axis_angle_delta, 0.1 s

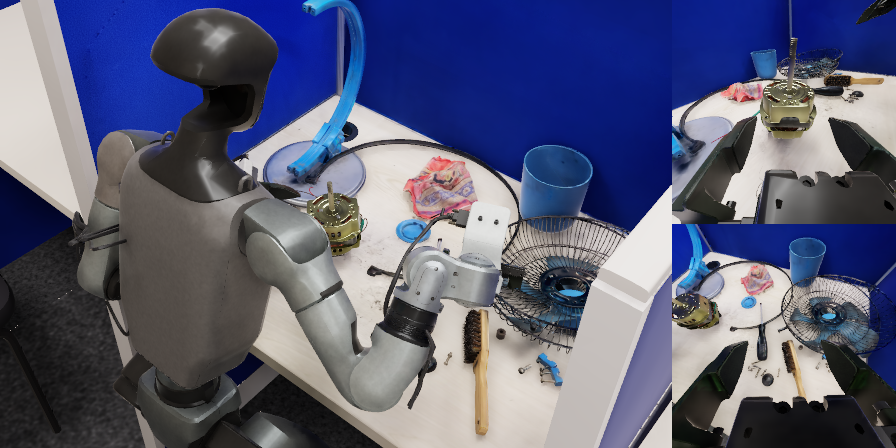R 236 -265 188, 71 37 -61, 42 -91 -6, 82. L 209 70 95, 66 -73 -16, -75 -66 -9, 82. Camera -477 -667 992, 54 50 -67, 68 -73 0

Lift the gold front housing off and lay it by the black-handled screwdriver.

left position: 0.7 -0.7 0.2; rotation: -0.20 -0.98 0.06 0.6
